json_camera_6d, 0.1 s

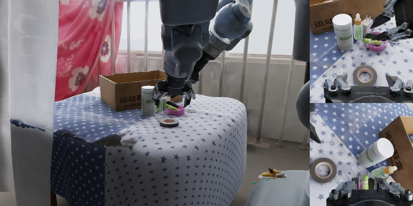R 60 -35 908, -53 67 52, -16 -68 72, 29. L 49 10 809, -5 53 85, 100 -2 6, 77. Camera 298, 0 -96 -27
{"right": {"position": [0.060, -0.035, 0.908], "rotation": [-0.833, -0.301, -0.465, -0.157, -0.677, 0.719], "gripper": 0.029}, "left": {"position": [0.049, 0.010, 0.809], "rotation": [-0.049, -0.849, 0.526, 0.998, -0.018, 0.064], "gripper": 0.077}}

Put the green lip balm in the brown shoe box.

{"right": {"position": [0.051, -0.014, 0.924], "rotation": [-0.834, -0.295, -0.466, -0.160, -0.678, 0.717], "gripper": 0.029}, "left": {"position": [0.049, 0.011, 0.809], "rotation": [-0.050, -0.849, 0.526, 0.998, -0.018, 0.066], "gripper": 0.078}}
